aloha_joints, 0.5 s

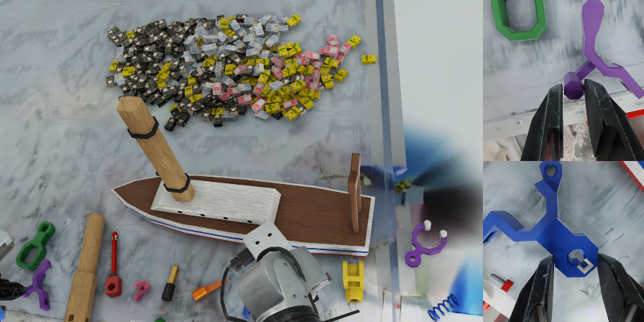R joints -18 -3 23 6 -27 71 37, 230 -89 20, 20 16 -97, 62 -78 -1, 30. L joints -8 60 -16 32 -26 31 -37, 203 360 31, 30 -9 -95, -29 -96 0, 14. Camera 0 -198 717, 53 25 -81, 14 -97 -21
[-0.148, 1.050, -0.286, 0.551, -0.461, 0.540, -0.646, 0.17, -0.311, -0.057, 0.405, 0.101, -0.468, 1.234, 0.647, 0.37]

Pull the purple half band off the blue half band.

[-0.155, 1.054, -0.288, 0.579, -0.452, 0.522, -0.656, 0.00, -0.311, -0.050, 0.408, 0.101, -0.469, 1.238, 0.644, 0.00]
